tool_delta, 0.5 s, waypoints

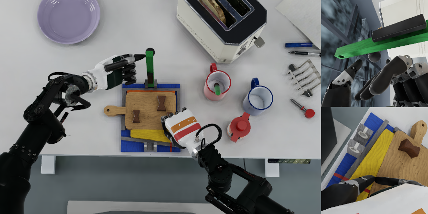R 12 1215 207, -58 82 5, -40 -33 85, 0, tips -48 117 191, -56 143 210, -54 106 159, -75 108 152, -95 111 146. L -48 1088 388, 81 -26 53, 6 93 37, 42, tips 34 105 189, 38 179 197, 42 129 142, 58 138 132, 77 145 123. Camera 1260, 0 97 22, 100 0 0

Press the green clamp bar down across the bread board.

R495496509500500500500t500500500 L502500518500500500499t500501500i500499500r500500500
